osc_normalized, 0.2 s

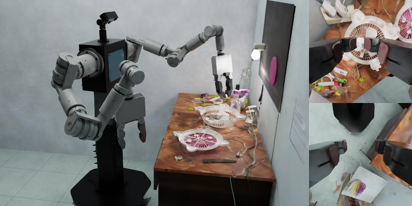R 334 -340 103, -5 23 -97, 74 66 12, 101. L 723 330 188, 19 -13 -97, -57 -82 0, 21. Camera 947 -1678 862, -32 88 -34, 94 34 0

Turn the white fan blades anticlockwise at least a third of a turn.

[-0.227, -0.356, -0.035, -0.178, 0.037, 0.073, -1.00, 0.000, 0.000, 0.000, 0.000, 0.000, 0.000, 0.59]
